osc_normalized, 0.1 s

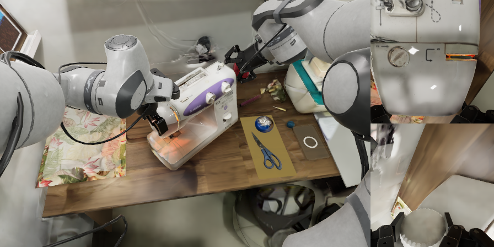R 671 -236 223, 24 59 -77, -68 -46 -57, 63. L 463 59 212, 6 -9 -99, -82 -57 0, 85. Camera -7 2 867, 58 -6 -81, -12 -99 -1

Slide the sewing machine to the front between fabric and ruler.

[-0.009, -0.005, -0.003, -0.001, -0.001, -0.012, 0.49, 0.003, 0.002, 0.000, 0.005, 0.000, -0.011, -0.01]
